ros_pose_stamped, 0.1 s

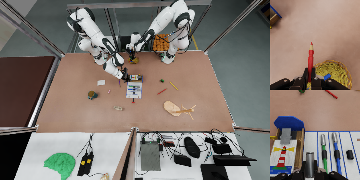R 402 -52 131, 3 61 -79, 100 -5 0, 17. L 72 -37 112, 17 -20 -96, -76 -65 1, 10. Camera 859 38 1039, -33 -2 -94, 0 100 -2
right_pose: {position: {x: 0.4022, y: -0.0524, z: 0.1308}, orientation: {x: -0.686, y: -0.651, z: -0.235, w: 0.225}}
right_gripper: {position: 0.0171}
left_pose: {position: {x: 0.0717, y: -0.0373, z: 0.1123}, orientation: {x: 0.901, y: -0.412, z: 0.120, w: 0.058}}
left_gripper: {position: 0.0097}

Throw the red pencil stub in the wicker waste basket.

right_gripper: {position: 0.0000}
left_pose: {position: {x: 0.0386, y: -0.0031, z: 0.1076}, orientation: {x: 0.926, y: -0.350, z: 0.136, w: 0.049}}
left_gripper: {position: 0.0000}
